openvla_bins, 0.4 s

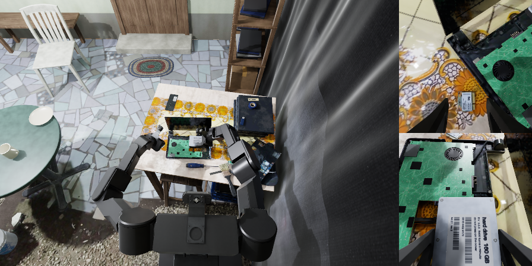R -10 47 1407, -75 27 61, 4 -89 46, 70. L -228 52 1379, 37 1 93, 79 52 -32, 44. Camera 1265, -2 -51 -86

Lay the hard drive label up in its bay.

127 128 128 128 127 127 216 128 128 128 128 128 128 112
